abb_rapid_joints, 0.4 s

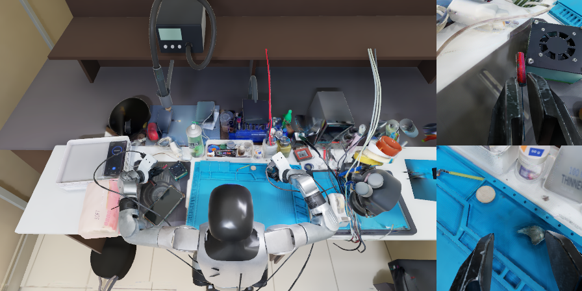R joints -31 -65 10 -14 61 57 18, 333 -172 41, 59 45 -67, 60 -80 -1, 41. L joints -21 78 -3 20 -43 22 -63, 324 292 49, 61 -55 -58, -67 -75 1, 6. Camera -198 23 982, 57 3 -82, 2 -100 -2
T_ROB_R: MoveAbsJ [-31.3,-65.4,10.0,-14.3,60.5,57.3,18.3], vmax, fine, tool0;
T_ROB_R: g_MoveTo 41.3;
T_ROB_L: MoveAbsJ [-21.4,78.3,-3.5,20.4,-43.1,22.0,-63.3], vmax, fine, tool0;
T_ROB_L: g_MoveTo 5.7;

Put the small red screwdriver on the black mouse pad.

T_ROB_R: MoveAbsJ [-30.7,-64.6,8.2,-13.8,62.5,59.4,13.9], vmax, fine, tool0;
T_ROB_R: g_MoveTo 42.1;
T_ROB_L: MoveAbsJ [-23.8,75.2,-6.0,27.2,-39.4,17.0,-65.3], vmax, fine, tool0;
T_ROB_L: g_MoveTo 0.0;
